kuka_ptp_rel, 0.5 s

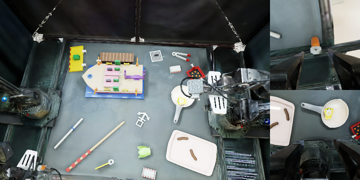R joints -5 -39 35 1 83 -4, 13 -276 233, 1 17 -99, 100 1 1, 57. L joints -74 -2 36 0 55 -66, -279 393 70, 0 1 -100, -99 15 0, 46. Camera -208 -18 899, 35 2 -94, 6 -100 0

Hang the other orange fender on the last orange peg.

R: GRIP(57.9)
L: PTP_REL {A1 -0.03, A2 1.36, A3 1.06, A4 0.01, A5 -2.41, A6 -0.03}
L: GRIP(46.7)
